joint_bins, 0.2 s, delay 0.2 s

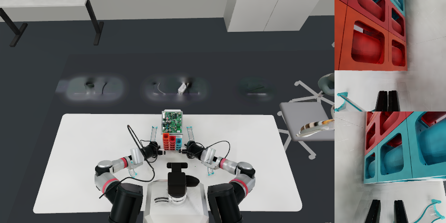R joints -50 -51 65 -85 157 -12 70, 424 -102 36, 54 53 -65, 80 -7 60, 17. L joints -54 51 -70 -81 -162 -5 -75, 424 114 30, 53 -55 -65, -78 0 -63, 0. Camera -89 17 1425, 51 2 -86, 0 -100 -2

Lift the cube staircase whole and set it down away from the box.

125 128 131 131 127 131 126 48 127 128 126 128 127 128 129 0
